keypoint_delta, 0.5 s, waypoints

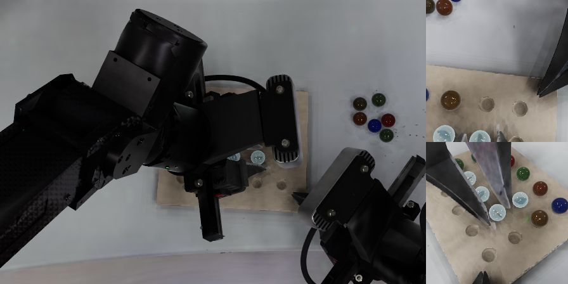R 80 674 153, -69 49 53, 61 0 79, 0. L 31 670 196, 63 77 8, 11 1 -99, 22. Camera 691, -1 95 30, 100 1 0

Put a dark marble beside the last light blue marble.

R503483497503504499503504499 L451487524517480536519480491
